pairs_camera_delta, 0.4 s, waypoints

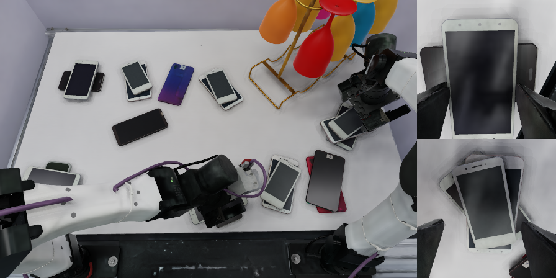R 413 -75 732, 45 21 87, 34 86 -38, 90. L 23 152 672, 52 18 84, 35 85 -40, 79. Camera 704, 1 -42 -91

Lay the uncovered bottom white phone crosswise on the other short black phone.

R: position x=+2 y=+14 z=+7 rotation rx=-2.0 ry=+0.0 rz=+1.1 grip=+1 | L: position x=+8 y=-4 z=+2 rotation rx=+1.0 ry=+0.7 rz=-1.1 grip=-40
